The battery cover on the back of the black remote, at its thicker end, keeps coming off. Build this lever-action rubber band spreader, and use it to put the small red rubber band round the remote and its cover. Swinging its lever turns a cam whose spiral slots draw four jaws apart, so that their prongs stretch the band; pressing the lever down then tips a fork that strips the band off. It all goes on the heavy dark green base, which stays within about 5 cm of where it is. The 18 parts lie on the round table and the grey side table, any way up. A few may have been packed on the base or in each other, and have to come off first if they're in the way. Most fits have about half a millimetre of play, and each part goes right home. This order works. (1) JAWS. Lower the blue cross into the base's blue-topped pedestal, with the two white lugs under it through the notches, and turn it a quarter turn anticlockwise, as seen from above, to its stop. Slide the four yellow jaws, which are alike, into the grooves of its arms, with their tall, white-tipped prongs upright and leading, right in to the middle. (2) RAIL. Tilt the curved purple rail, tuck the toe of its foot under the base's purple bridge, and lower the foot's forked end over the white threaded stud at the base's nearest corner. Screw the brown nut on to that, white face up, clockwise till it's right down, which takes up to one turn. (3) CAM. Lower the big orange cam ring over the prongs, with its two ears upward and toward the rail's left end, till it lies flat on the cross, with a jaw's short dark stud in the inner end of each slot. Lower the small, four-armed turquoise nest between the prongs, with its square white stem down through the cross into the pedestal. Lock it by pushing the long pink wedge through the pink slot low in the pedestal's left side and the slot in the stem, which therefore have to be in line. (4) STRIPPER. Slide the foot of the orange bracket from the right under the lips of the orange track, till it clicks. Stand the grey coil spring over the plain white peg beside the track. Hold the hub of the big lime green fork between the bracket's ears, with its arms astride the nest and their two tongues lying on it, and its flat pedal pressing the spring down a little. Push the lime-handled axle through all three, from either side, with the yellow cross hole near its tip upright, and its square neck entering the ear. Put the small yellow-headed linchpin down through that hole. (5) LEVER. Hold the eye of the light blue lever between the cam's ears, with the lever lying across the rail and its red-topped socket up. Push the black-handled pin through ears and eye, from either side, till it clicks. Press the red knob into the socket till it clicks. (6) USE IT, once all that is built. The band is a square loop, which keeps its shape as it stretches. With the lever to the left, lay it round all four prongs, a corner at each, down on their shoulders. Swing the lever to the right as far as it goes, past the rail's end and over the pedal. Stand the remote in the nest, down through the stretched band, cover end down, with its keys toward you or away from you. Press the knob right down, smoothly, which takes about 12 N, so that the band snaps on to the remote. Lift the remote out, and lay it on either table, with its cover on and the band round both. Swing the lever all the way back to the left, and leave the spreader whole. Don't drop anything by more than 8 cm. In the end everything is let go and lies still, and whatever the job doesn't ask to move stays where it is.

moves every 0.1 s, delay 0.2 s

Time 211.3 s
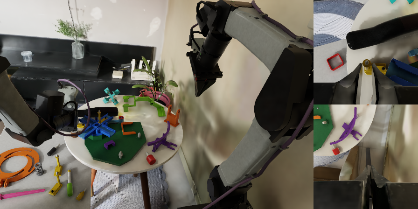C533 R542583398492591541598499520001 L440634418511535593599501487016

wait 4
L500499500500500500484
L500499500500500500484
L500499500500500500493
L500499500500500500495
L500499500500500500495
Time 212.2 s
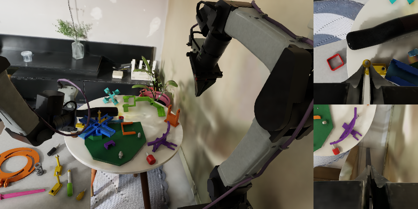C533 R542583398492591541598499520001 L440634418511535593599501487006

L500499500500500500495
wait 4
L500484499
L500469499
L500447499
L500428502
L500421502
L502417502503500498495
